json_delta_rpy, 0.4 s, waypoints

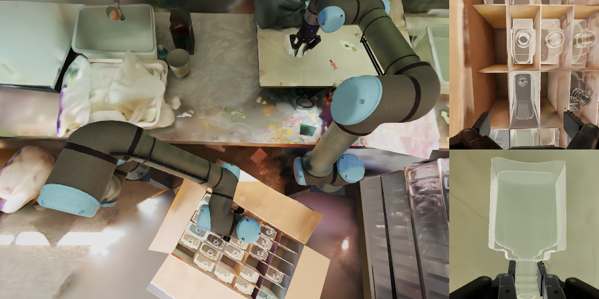R 541 -291 225, -7 -1 -100, 2 -100 0, 27. L -239 -8 54, 4 18 -98, -91 40 4, 88. Camera -218 11 1063, 30 2 -96, 6 -100 0

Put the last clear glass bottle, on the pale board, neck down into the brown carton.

{"right": {"position": {"x": 68.3, "y": 1.6, "z": 91.1}, "rotation": {"roll": -0.6, "pitch": 18.5, "yaw": 0.1}, "grip": 0.00}, "left": {"position": {"x": -5.4, "y": -23.3, "z": 129.0}, "rotation": {"roll": -0.2, "pitch": 0.0, "yaw": 0.0}}}
